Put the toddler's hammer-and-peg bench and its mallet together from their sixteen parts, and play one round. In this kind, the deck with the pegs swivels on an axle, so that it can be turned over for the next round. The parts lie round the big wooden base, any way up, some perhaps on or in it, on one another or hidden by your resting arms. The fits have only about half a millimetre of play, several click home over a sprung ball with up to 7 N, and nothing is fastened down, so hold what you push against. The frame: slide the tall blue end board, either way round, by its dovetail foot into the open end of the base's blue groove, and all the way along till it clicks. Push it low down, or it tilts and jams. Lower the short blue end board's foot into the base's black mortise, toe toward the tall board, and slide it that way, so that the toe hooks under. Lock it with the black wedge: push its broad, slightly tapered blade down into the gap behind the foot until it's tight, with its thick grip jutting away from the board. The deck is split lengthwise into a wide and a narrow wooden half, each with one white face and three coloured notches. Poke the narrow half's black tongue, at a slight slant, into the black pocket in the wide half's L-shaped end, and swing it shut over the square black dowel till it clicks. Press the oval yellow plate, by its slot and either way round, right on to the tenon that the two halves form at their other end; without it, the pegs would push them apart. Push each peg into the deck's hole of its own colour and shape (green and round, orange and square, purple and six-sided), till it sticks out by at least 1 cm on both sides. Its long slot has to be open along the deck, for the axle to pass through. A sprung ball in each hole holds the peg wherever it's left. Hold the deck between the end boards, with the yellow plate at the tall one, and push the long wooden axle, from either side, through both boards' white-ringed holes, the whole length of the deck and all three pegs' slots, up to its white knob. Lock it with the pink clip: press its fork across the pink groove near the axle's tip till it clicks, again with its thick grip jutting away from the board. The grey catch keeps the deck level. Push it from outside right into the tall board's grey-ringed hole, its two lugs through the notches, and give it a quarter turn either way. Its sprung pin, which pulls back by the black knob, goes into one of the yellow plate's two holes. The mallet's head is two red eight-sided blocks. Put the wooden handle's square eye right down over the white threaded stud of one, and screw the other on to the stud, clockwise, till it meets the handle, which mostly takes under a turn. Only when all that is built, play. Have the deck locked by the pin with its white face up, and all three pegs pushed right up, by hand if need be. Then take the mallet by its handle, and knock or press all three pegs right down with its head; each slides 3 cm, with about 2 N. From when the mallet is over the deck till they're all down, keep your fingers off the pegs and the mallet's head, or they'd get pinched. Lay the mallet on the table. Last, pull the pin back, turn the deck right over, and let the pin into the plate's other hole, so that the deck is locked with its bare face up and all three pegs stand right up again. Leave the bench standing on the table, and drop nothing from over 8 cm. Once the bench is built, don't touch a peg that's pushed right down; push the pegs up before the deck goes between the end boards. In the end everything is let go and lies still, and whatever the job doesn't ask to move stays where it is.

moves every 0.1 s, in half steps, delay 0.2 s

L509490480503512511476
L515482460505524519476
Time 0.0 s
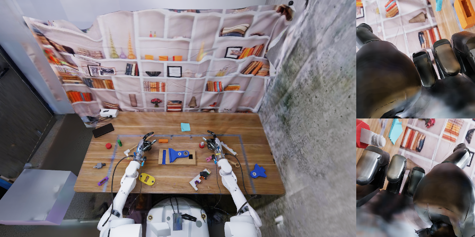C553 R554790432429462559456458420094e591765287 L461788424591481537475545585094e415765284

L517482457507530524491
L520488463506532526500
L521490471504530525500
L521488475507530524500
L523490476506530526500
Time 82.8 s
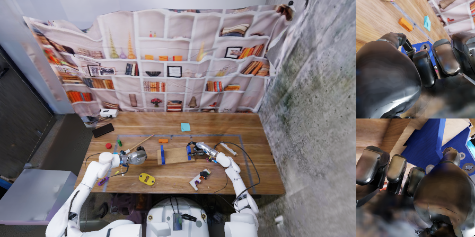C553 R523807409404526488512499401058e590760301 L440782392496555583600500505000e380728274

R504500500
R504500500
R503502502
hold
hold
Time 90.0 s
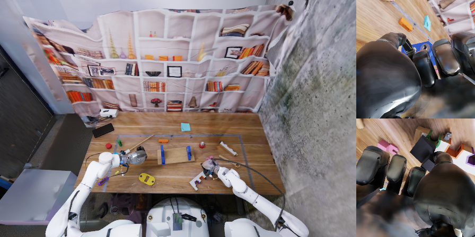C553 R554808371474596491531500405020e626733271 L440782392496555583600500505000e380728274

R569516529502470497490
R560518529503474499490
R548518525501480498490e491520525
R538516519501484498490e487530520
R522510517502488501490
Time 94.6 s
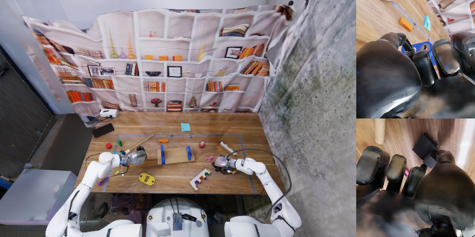C553 R576818380483597484564499423030e624735281 L440782392496555583600500505000e380728274

R497464496520498477510
R488470484524496474506
R484474480523494476500e505502446
R484482480521494475500e497518448
R481486485522496478500
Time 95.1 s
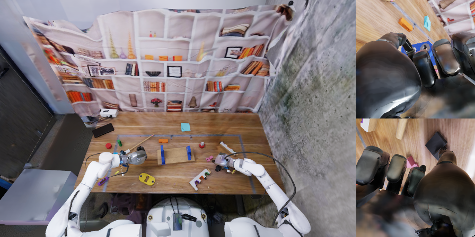C553 R577810380502600500565499424039e627731274 L440782392496555583600500505000e380728274

R481494485522496478500
R482502483522496478500
R481512480522496478500
R481518480518496480500
R479520479509496489500
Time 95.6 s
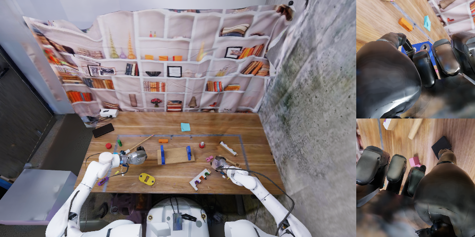C553 R576808379524595522567500426039e626734264 L440782392496555583600500505000e380728274

R484518484508498490500
R491516491511498488500
R487520486510498490500
R487522486508498490500
R491514488503500495500
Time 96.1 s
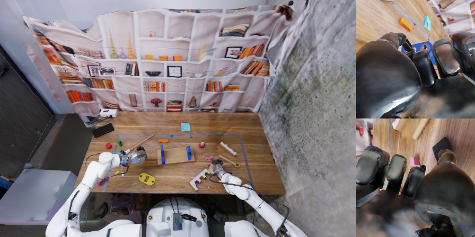C553 R573811377534588533569500427039e624737260 L440782392496555583600500505000e380728274

R493508492
hold
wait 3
R505514507502498501500
R511526513
R515534511
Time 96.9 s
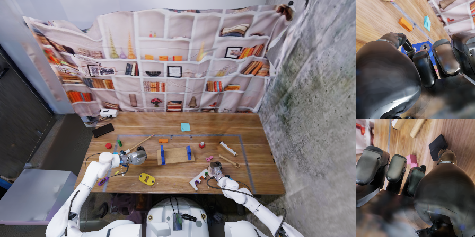C553 R572814376536587535569501428039e623739259 L440782392496555583600500505000e380728274

R511528509
R508522507
R508516507
R506512506500498500500
R506512506
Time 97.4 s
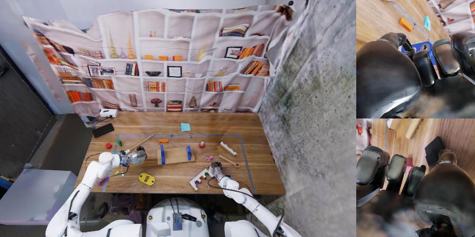C553 R575820378536587535569500428039e622741260 L440782392496555583600500505000e380728274

R507514504
R506514506
R504512505
R503506504499500502460
R500502500499500502460
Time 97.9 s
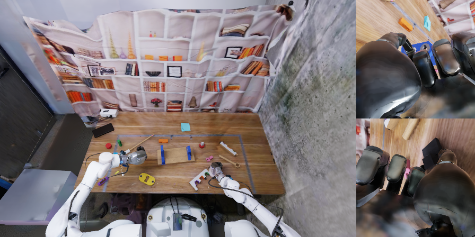C553 R576823379536587535570500429039e622742260 L440782392496555583600500505000e380728274

R500500500500500500482
R502500501500500500482
R502500501500500500482
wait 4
R500476500
R500452500
R486436513496504511490
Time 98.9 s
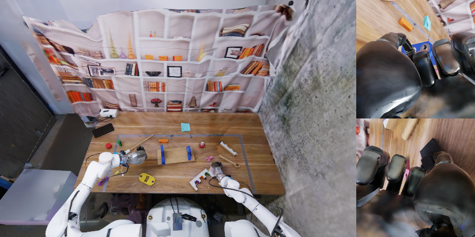C553 R576822379535587534570500428020e622742261 L440782392496555583600500505000e380728274

R472436521488510525490
R468436533486512529490
R470438541488514530490
R470448541488514530490
R471456539488514530490
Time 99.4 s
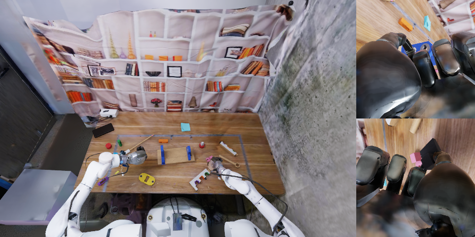C553 R569809382518596521563505423020e622741266 L440782392496555583600500505000e380728274

R470460538487512532490
R469466535485512531490
R471472536483514530490
R467474534485514531490
R466478532484514532490
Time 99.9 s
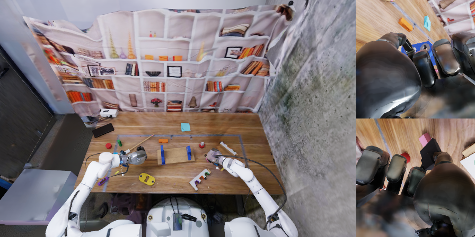C553 R561801389491599506551510415020e619745275 L440782392496555583600500505000e380728274

R467482530484514532490
R468486533482514531490
R466490532482512531490
R466492532482512531490
R467496530482514531490
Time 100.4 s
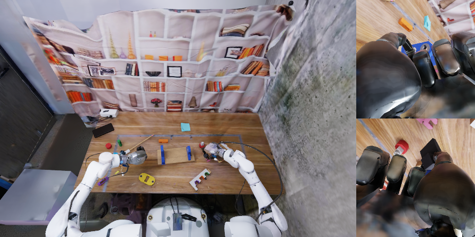C553 R552796396463593494538510408020e613750284 L440782392496555583600500505000e380728274

R466500529482514531490
R464504528482514531490
R464508528482514531490
R465510526482512531490
R465514526482512531490
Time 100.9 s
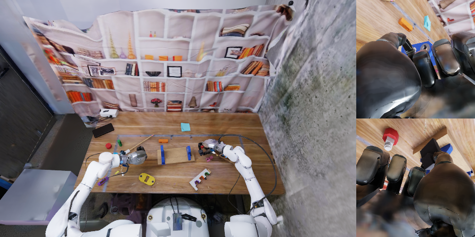C553 R543796403437577487525504403020e605755291 L440782392496555583600500505000e380728274

R464518528482514531490
R466524524483512530490
R471526518486510524490
R478524515489506519490
R483516509493504512490
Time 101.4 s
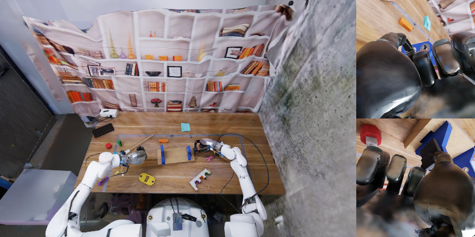C553 R535800409418556485515496401020e597758296 L440782392496555583600500505000e380728274

R488516505496502507490
R492516502
R493518501
R493516501499502502490
R491516500
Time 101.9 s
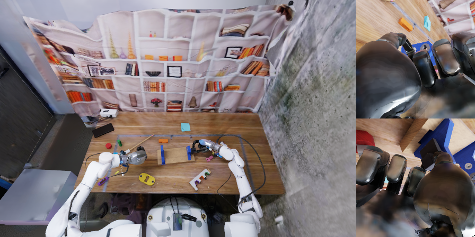C553 R533804410415550485513494401020e594759298 L440782392496555583600500505000e380728274

R492518498497500501490
R495514497e502496505
R497506498
hold
hold
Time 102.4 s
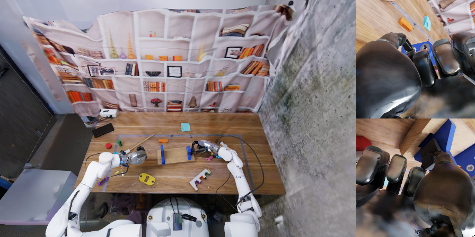C553 R531806410414549486513493401020e593760298 L440782392496555583600500505000e380728274

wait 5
R497504501
R495510502498498499490
R496512500
R496506500
hold
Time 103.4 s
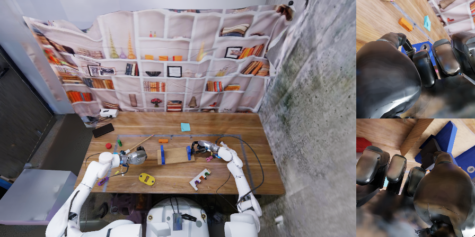C553 R531808410414549485513492401020e593759299 L440782392496555583600500505000e380728274

hold
hold
R497504498499496502490
R497506498
R497504501
R497502501
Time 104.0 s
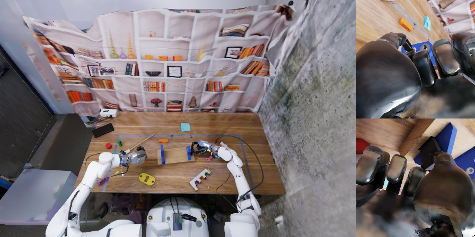C553 R531809410414549483515492401020e593759300 L440782392496555583600500505000e380728274

hold
hold
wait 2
R500504500
R502508501
R502512501
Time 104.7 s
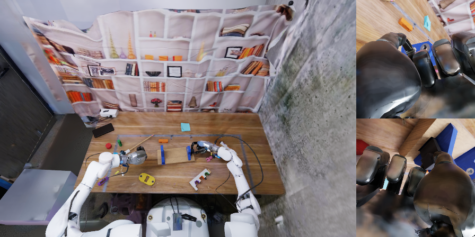C553 R530809410414549483515492401020e592759301 L440782392496555583600500505000e380728274

R502512501
R501514498
R500514500
R500516500
R501516498
